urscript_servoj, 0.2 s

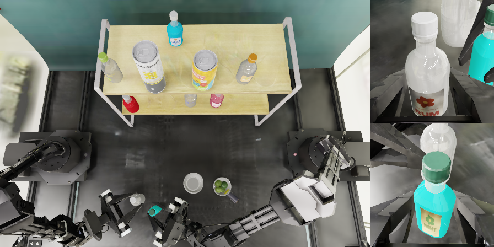R joints 33 44 -9 92 -55 -61, -186 115 79, 43 83 -36, 89 -45 2, 32. L joints -64 27 44 -99 -85 18, -153 172 84, 53 -84 -14, -84 -53 1, 36. Camera -117 -4 894, 27 2 -96, 0 -100 -2
servoj([0.5806, 0.7673, -0.1509, 1.5997, -0.9522, -1.0723]) # right
rq_move(137) # right
servoj([-1.1257, 0.4789, 0.7676, -1.7223, -1.4897, 0.3135]) # left
rq_move(120) # left

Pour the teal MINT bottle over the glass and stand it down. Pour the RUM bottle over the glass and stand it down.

servoj([0.5701, 0.7860, -0.1247, 1.5487, -0.9353, -1.0092]) # right
rq_move(255) # right
servoj([-1.1277, 0.5417, 0.7645, -1.7213, -1.4889, 0.2731]) # left
rq_move(253) # left
